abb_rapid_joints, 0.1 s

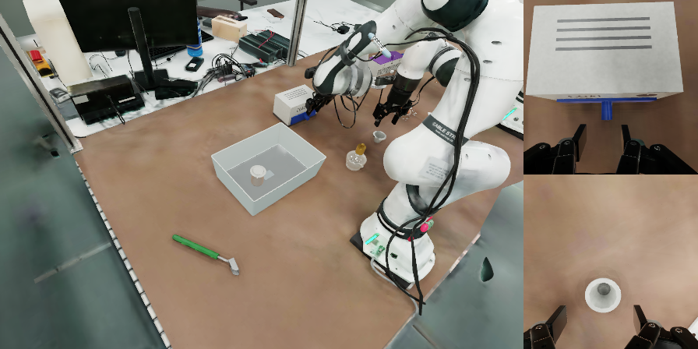R joints 75 46 -13 -81 13 125 82, 299 136 91, 1 -1 -100, -39 -92 0, 78. L joints -43 17 20 -139 6 173 -26, 531 323 90, 33 -3 -94, -9 -100 0, 44. Camera -57 1133 788, 48 -45 -76, -62 -78 7
T_ROB_R: MoveAbsJ [74.6,46.1,-13.0,-80.6,13.2,125.0,82.1], vmax, fine, tool0;
T_ROB_R: g_MoveTo 77.5;
T_ROB_L: MoveAbsJ [-43.3,17.1,19.8,-139.5,6.2,173.0,-25.7], vmax, fine, tool0;
T_ROB_L: g_MoveTo 44.1;

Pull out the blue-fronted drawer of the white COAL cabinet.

T_ROB_R: g_MoveTo 77.7;
T_ROB_L: MoveAbsJ [-39.6,23.2,16.2,-135.6,4.2,175.1,-25.0], vmax, fine, tool0;
T_ROB_L: g_MoveTo 44.0;
